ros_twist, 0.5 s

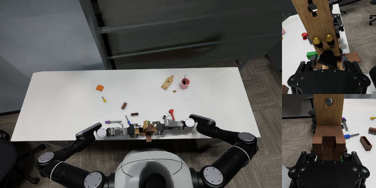R 304 -31 86, -1 97 -25, 100 1 0, 48. L 300 55 76, 9 -94 -33, -97 -1 -24, 50. Camera 59 29 1159, 43 0 -90, -5 -100 -2

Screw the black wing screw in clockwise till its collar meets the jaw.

right_twist: {linear: {x: 0.000, y: 0.000, z: 0.000}, angular: {x: 0.00, y: 0.00, z: 0.00}}
right_gripper: {position: 0.005}
left_twist: {linear: {x: 0.001, y: 0.000, z: 0.000}, angular: {x: -0.02, y: 0.71, z: 0.01}}
left_gripper: {position: 0.051}
